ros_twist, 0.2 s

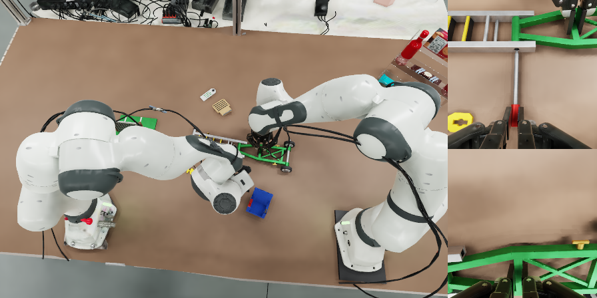R 298 -132 21, -39 -2 -92, -13 -99 8, 11. L 167 -21 18, 49 -7 -87, -14 -99 0, 11. Camera -186 -4 1162, 39 2 -92, 8 -100 1

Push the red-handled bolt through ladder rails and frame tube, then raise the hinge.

right_twist: {linear: {x: 0.000, y: 0.000, z: 0.000}, angular: {x: 0.00, y: 0.00, z: 0.00}}
right_gripper: {position: 0.000}
left_twist: {linear: {x: 0.018, y: -0.003, z: 0.000}, angular: {x: 0.00, y: 0.00, z: 0.00}}
left_gripper: {position: 0.000}
